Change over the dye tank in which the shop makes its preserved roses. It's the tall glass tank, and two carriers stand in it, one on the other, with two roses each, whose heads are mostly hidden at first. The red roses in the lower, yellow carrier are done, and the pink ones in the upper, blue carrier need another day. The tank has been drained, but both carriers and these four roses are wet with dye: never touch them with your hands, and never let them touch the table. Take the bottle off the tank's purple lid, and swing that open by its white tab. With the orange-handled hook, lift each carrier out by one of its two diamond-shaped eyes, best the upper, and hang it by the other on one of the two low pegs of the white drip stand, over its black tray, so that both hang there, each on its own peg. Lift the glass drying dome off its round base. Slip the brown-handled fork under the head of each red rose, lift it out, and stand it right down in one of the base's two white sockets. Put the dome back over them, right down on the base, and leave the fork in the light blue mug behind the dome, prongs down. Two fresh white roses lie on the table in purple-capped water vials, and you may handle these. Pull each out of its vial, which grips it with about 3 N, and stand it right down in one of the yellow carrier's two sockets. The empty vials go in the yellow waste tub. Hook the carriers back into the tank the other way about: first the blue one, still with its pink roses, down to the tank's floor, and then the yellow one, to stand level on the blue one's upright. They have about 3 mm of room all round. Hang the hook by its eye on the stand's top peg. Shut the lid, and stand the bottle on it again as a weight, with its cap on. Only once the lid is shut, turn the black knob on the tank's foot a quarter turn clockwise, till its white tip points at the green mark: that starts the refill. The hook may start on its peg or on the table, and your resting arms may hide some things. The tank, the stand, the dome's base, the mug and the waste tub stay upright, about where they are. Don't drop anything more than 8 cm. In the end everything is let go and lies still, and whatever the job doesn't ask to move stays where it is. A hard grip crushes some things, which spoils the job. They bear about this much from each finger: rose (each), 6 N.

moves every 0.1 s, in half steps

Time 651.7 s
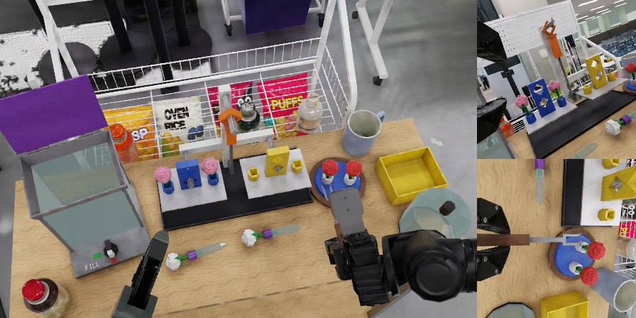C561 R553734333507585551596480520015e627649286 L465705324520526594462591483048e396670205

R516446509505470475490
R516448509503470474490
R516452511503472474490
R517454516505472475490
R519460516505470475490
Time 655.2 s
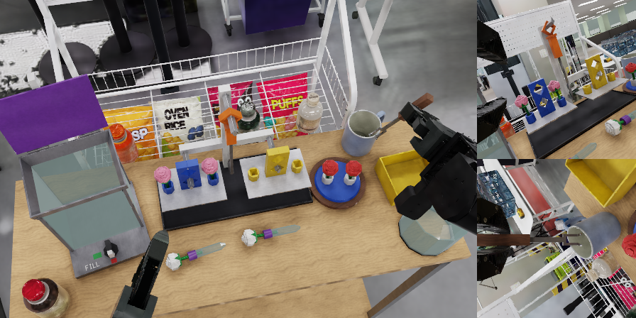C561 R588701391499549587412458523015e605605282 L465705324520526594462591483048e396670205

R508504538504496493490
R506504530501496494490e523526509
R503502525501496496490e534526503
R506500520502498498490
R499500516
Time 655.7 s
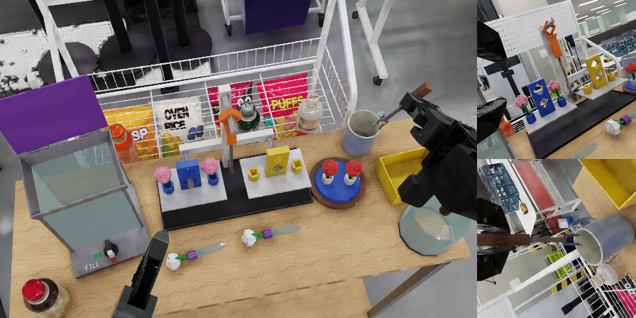C561 R590703397498548587409462519015e608610285 L465705324520526594462591483048e396670205

R499500516500498498490e524520501
R498500518500496498490e531524500
R505500517502498500490
R500500512
R499500506e517512497
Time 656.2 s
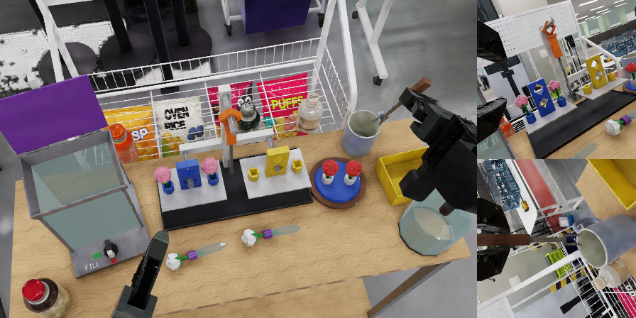C561 R590703401497548588408464517016e612614285 L465705324520526594462591483048e396670205

R498498502e517510495
hold
hold
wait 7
R490520500500500498490
R479542502503500496490
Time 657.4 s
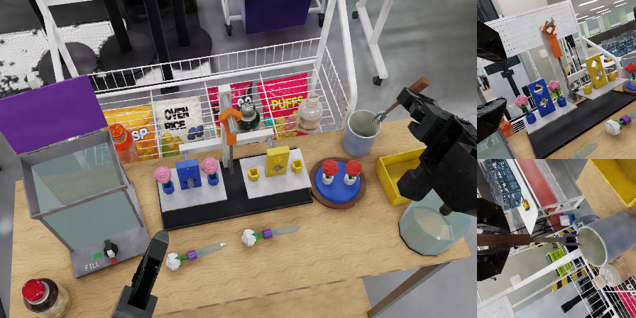C561 R588705401497547588408464517016e613617286 L465705324520526594462591483048e396670205

R473566501
R475570501e505562527
R480558500e512558519
R488548500
R484538501
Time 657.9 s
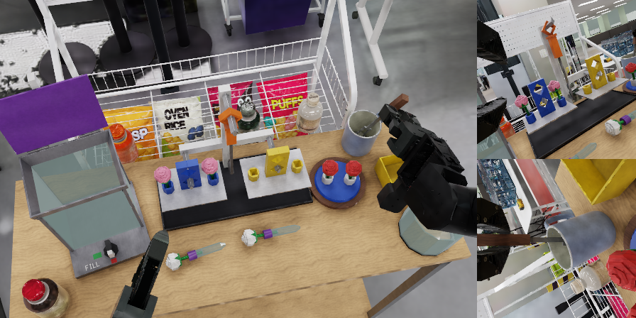C561 R583718401498547588408464516016e612628292 L465705324520526594462591483048e396670205

R485534501
R489528502e503530507
R492522500e507526504
R498520500
R498512500
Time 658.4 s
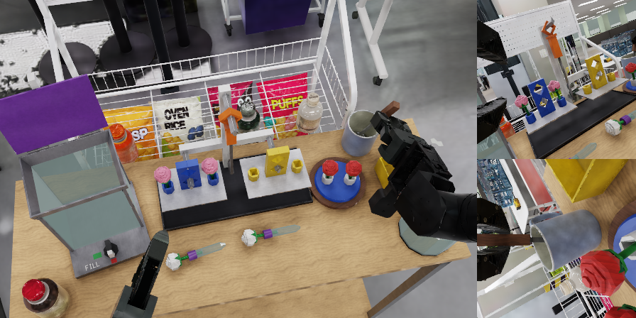C561 R581724401498547588408464516016e611634294 L465705324520526594462591483048e396670205

R498510502
R494512501
R492514500
R494512501
R496508501500500500526e506512499
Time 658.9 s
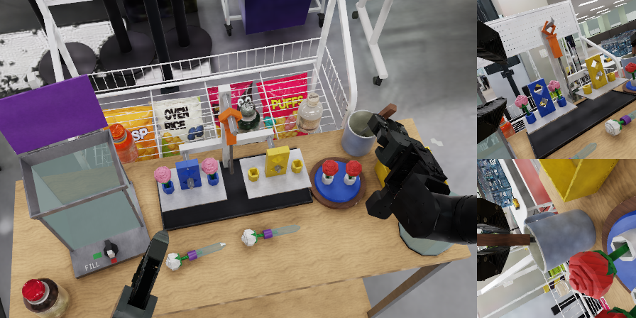C561 R580727402498547588408464516016e610636295 L465705324520526594462591483048e396670205

R498504502500500500526e509510498
R504504499498502500522
R500502498498500500509
hold
hold
